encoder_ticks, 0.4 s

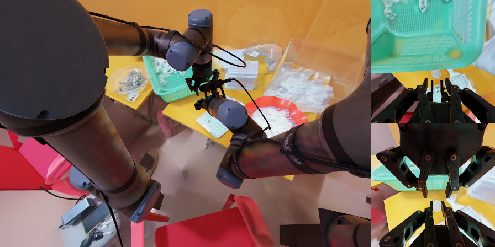R joints -15 -124 -124 19 59 31, 426 133 51, 67 40 -62, 52 -86 0, 25. L joints -103 -100 -116 -56 90 -44, 445 147 81, -1 0 -100, 51 -86 -1, 51. Camera -60 26 657, 48 23 -85, 25 -96 -12
1873,635,642,2267,2715,2401,25,877,909,733,1410,3069,1548,51

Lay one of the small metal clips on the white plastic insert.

1873,635,642,2267,2715,2401,25,937,1002,715,1334,3071,1609,50
